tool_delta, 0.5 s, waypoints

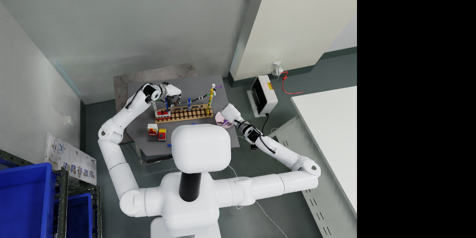R 258 1027 590, -11 92 37, -70 -33 63, 35, tips -39 123 190, -44 175 207, -50 121 152, -70 125 143, -91 131 136. L -37 923 606, 23 95 -22, 56 6 83, 12, tips 22 104 201, 22 153 212, 33 118 159, 55 122 155, 77 127 151. Camera 1124, -2 88 48, 100 2 0

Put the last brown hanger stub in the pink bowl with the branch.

R500500500500500500506t500501500i500499500 L578420426504519462488
